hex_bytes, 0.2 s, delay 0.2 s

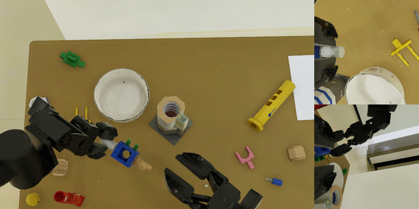R 41 923 109, -77 12 63, 64 19 74, 33. L -134 1041 184, 36 93 4, 53 -25 81, 22. Camera 1156, 0 96 27, 100 0 0

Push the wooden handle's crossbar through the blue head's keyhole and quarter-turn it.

80080080080080080097885D7CC8DE8AC83D72BFFF
